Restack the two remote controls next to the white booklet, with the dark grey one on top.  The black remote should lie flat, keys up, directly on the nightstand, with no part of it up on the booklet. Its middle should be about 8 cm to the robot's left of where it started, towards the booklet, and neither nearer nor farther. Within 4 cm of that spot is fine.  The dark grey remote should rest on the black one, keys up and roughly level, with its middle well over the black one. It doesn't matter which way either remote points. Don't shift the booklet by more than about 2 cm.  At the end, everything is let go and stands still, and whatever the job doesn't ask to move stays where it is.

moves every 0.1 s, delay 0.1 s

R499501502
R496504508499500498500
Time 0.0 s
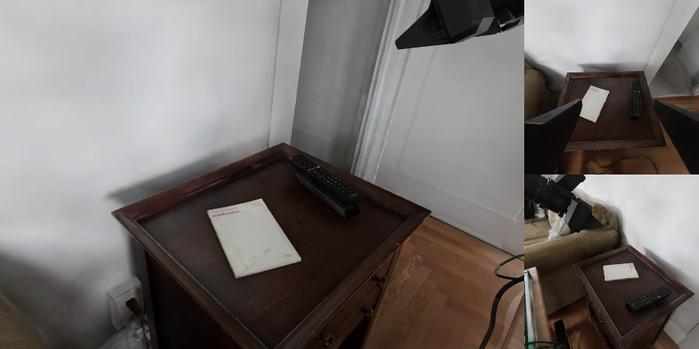C530 R551512369445560558572498569085

R493509516497501496500
R490514524496501495500
R487520531494501494500
R485527537493502493500
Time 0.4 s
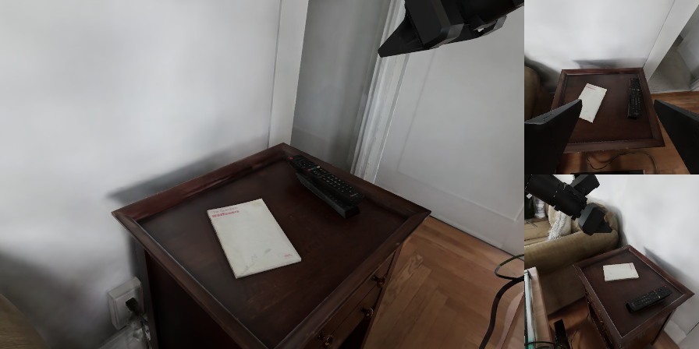C530 R548517376450566556573497569085

R485533542493502492500
R487541545492502492500
R489547547491502492500
R492554547490502492500
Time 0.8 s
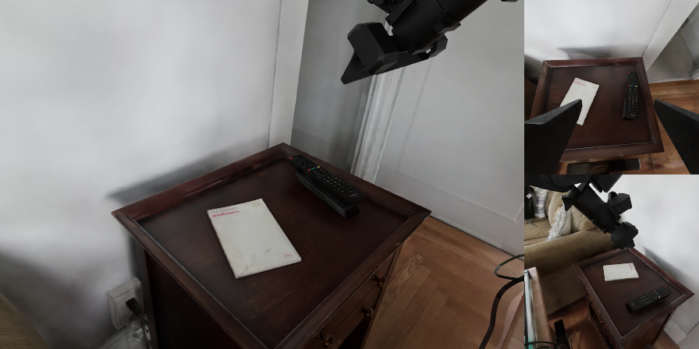C530 R542532393459577549574496567085

R495560546490502491500
R498563542489501492500
R502565537490501493500
R505564532490502494500
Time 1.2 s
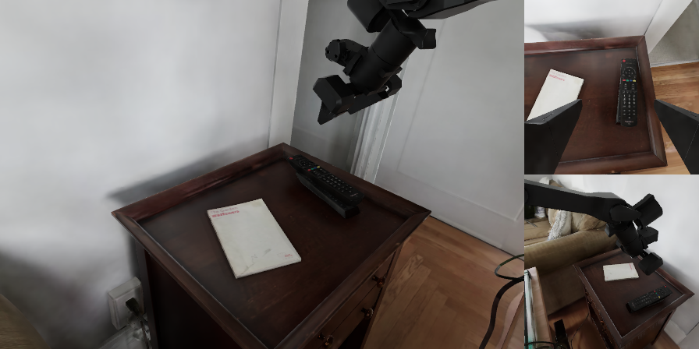C530 R541557410470588538575497566085

R507561527491502495500
R508553521493501496500
R508546515494501496500
R506533511495501497500
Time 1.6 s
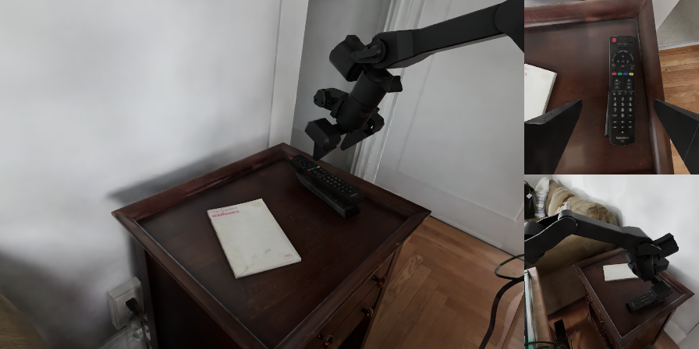C530 R544582420478593527577500564085

R502518506
R501507503
hold
hold
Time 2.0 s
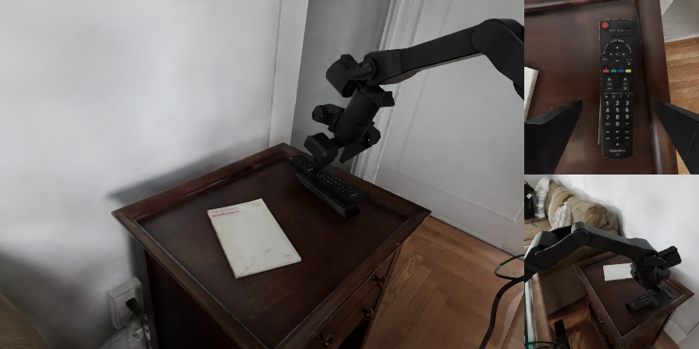C530 R546589422480595524577500563085

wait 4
R499505501500500500487
R499512502500500500487
R498514502500499500495
R499513501500499500505
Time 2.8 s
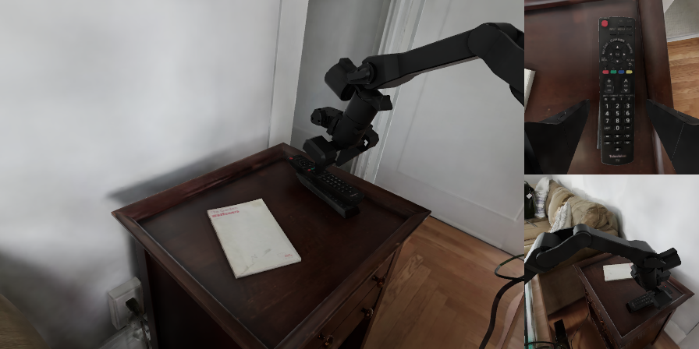C530 R545591422480595525577500563070

R499512501
R499511501
R498510501
R499509501
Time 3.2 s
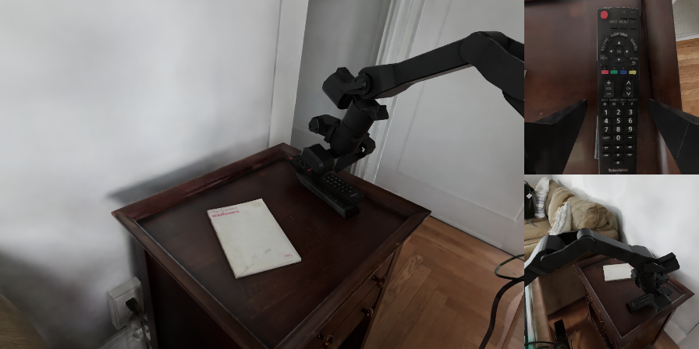C530 R545596423479595524577500564072

R499507501
R499506501
R499507501
R499504501
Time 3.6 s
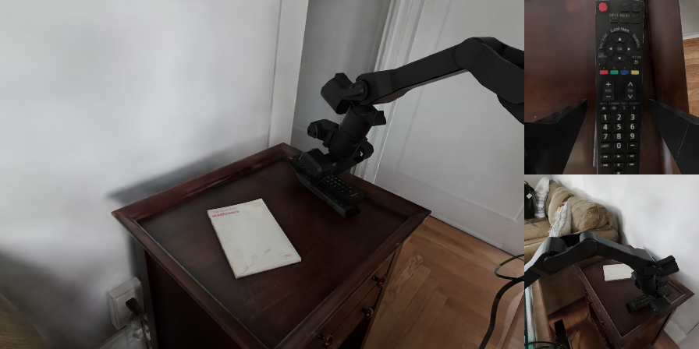C530 R545599423479595524577500564072

R499502500500500500463
R499500500500500500463
R500500499500500500478
R500499500500500500491
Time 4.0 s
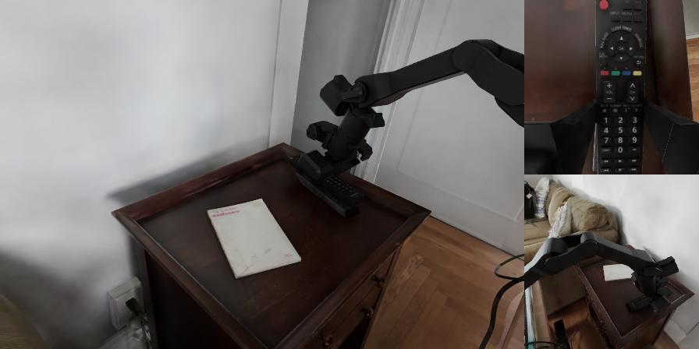C530 R544599423479595524577500564046

R500500499500500500491
R500500500500500500491
R499494499
R498488498
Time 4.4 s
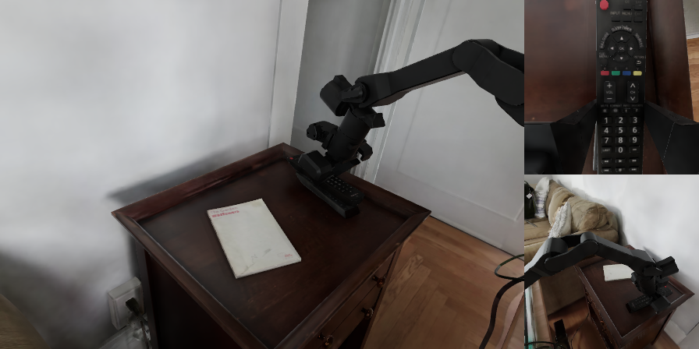C530 R544599423479595524577500564045

R498485499
R497487500
R499493500
R499498500
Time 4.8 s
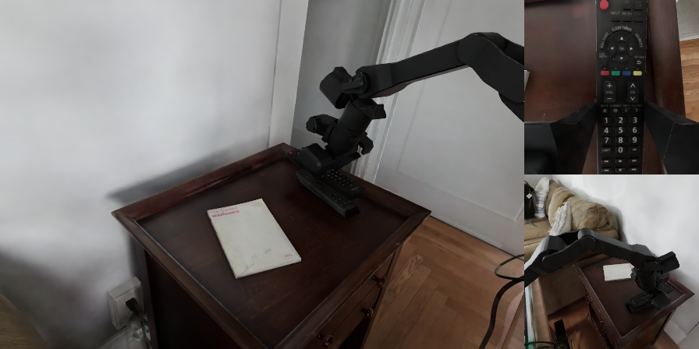C530 R544595422479595524576501564045

hold
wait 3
R496499496
R492499491499500500490
R489499489
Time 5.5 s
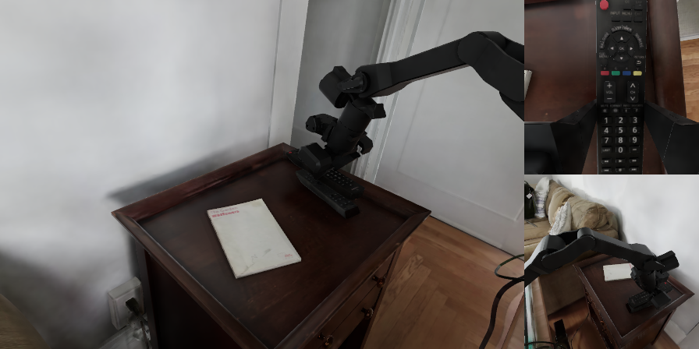C530 R543595421479595524576501564045

R489499489499500499490
R490499489
R490499490
R490499490499500499490
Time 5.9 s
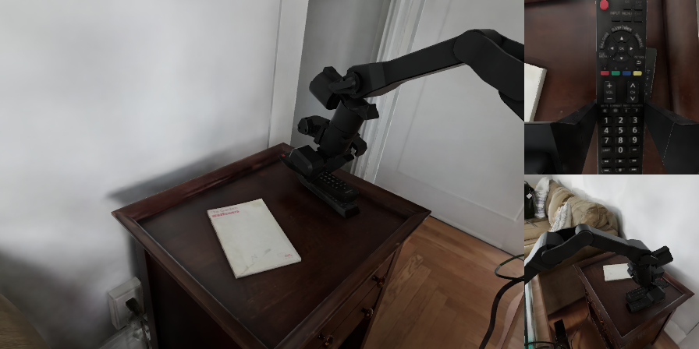C530 R538594417480595523576501565045

R489499490
R492499493
R493502493
R492504492499500499490
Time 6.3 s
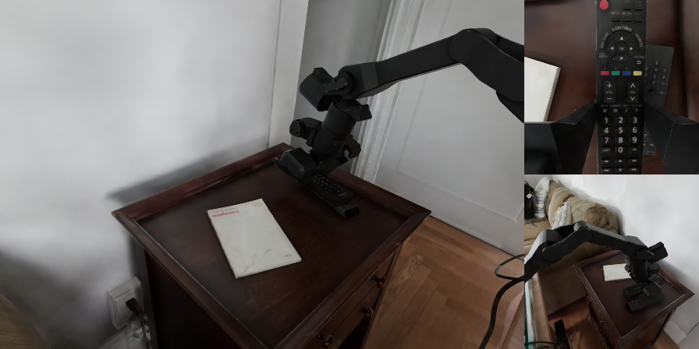C530 R534594413481596522576501565045

R492505491
R492502493
R494507494499500499490
R496511495
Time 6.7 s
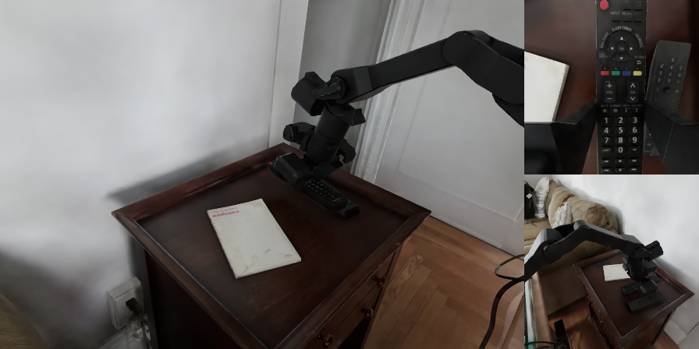C530 R531596410482596521576500565045

R495512495
R497513496
R498512498
R499513499
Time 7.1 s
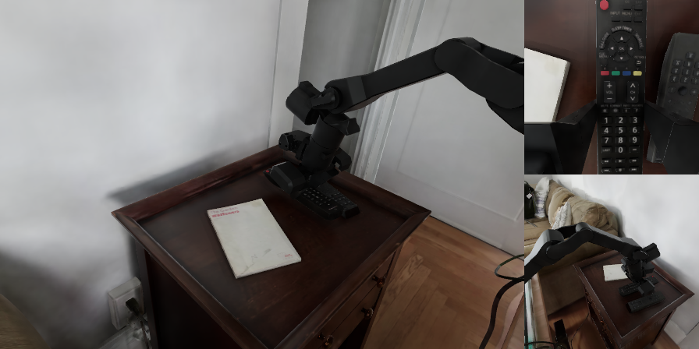C530 R530600408483596520576500565045

R500512500
R500508500
R500506500
R500503500499500500521
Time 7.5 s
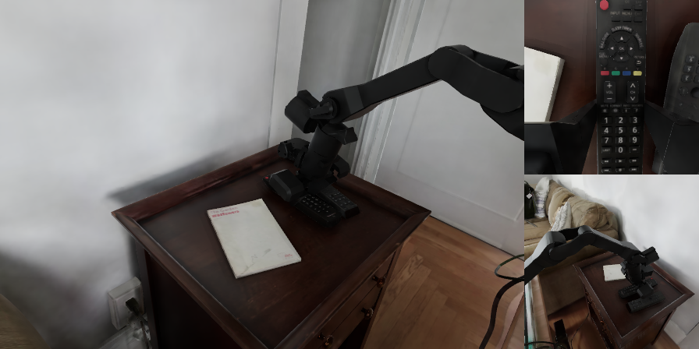C530 R530604408483596520576500565045

R500502500499500500521
R500500500500500500515
hold
hold
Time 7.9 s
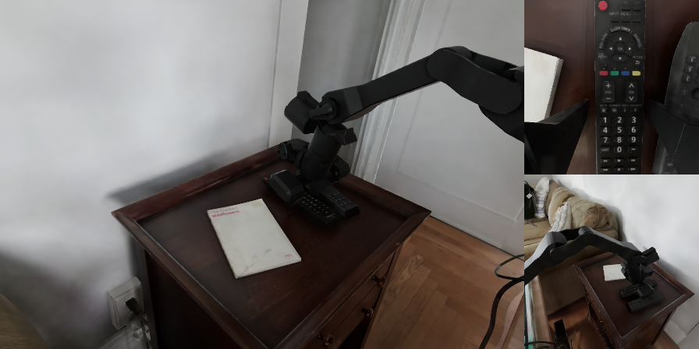C530 R530605408483597520576500565066

hold
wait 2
R500495500
R501489500
R500484501
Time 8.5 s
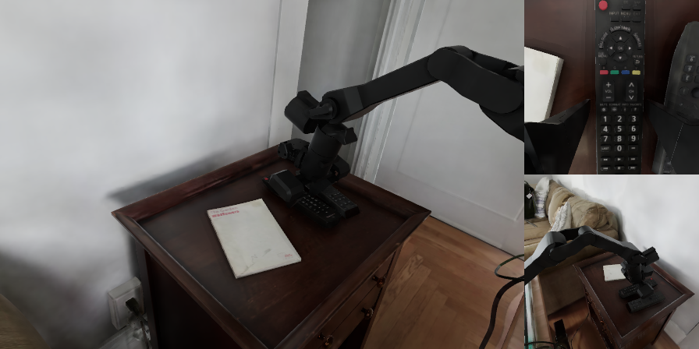C530 R530604408483597520576500565065

R499484500
R500484500
R500488500
R500494500
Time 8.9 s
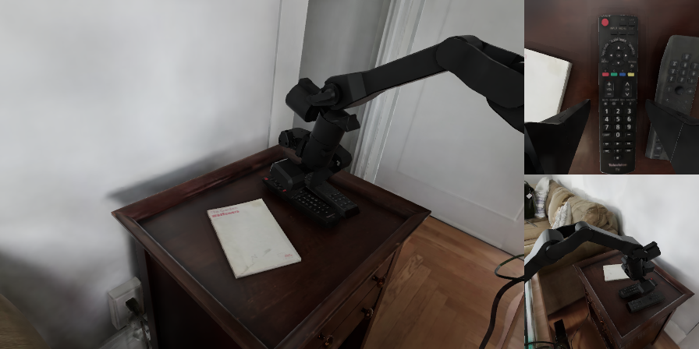C530 R530598408483597520576500565065

R500498500
hold
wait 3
R516498513501503501500
R546497535504508503500
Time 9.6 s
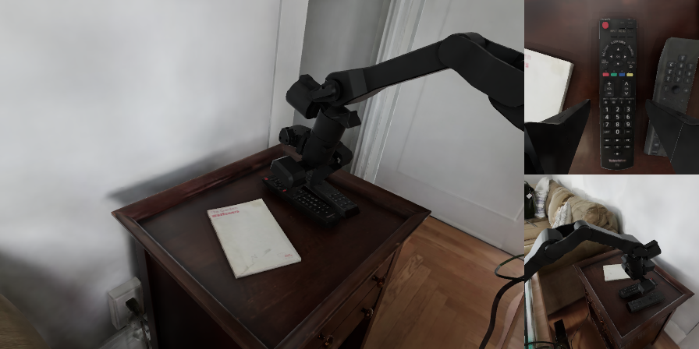C530 R530597409483596520577500564065

R558496541505510503500
R534497523503506502500
R507498504
R497500497
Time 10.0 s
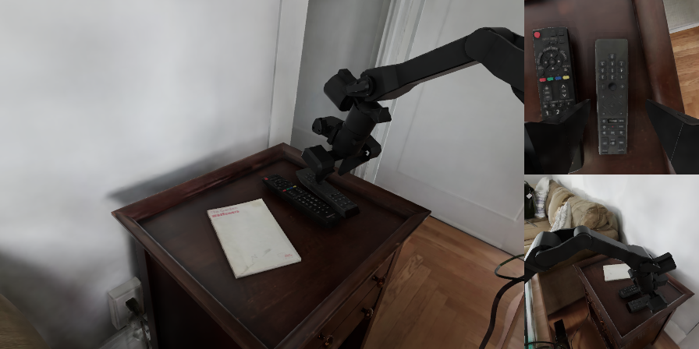C530 R546596420482595526583500556065

hold
hold
hold
hold
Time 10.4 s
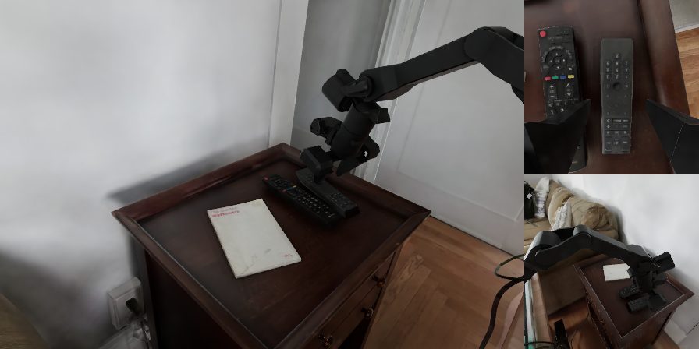C530 R546596420482595526582500557065

R499505501
R499511502
R499515502
R499516502
R499515502
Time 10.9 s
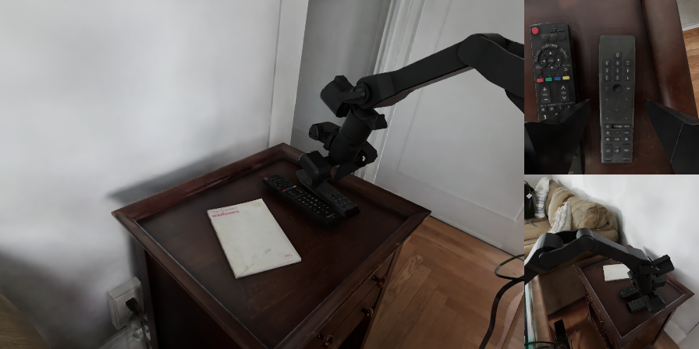C530 R545600421482595526582500557065

R499512501
R499508501
R499508500
R500505500500500500467
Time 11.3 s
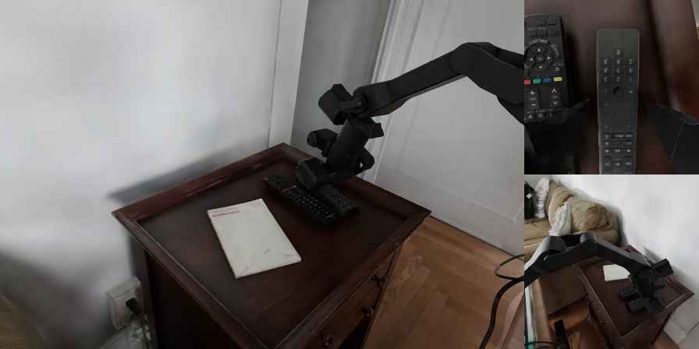C530 R545604421482595526582500557065

R500502500500500500467
R500501500500500500480
R500501500500500500489
R501501500500500499489
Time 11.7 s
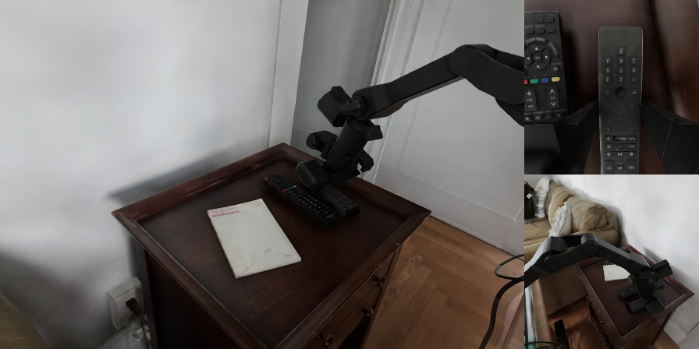C530 R545604421482595526582500557043

R500501500500500500489
R500494500
R500489499
R499485500
R499483500
R499486501
R498488500
